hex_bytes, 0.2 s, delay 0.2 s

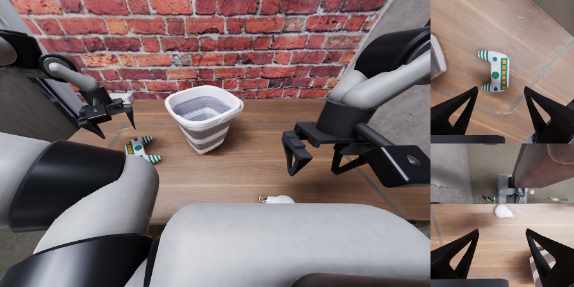R 204 224 142, 3 97 -24, -100 2 -2, 89. L -321 285 328, 9 98 -15, -85 0 -53, 89. Base. Camera 432, 1 73 69, 100 -1 0

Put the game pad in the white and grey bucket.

8257DE87B86C82E62C01E7F4805887800800800026800800800
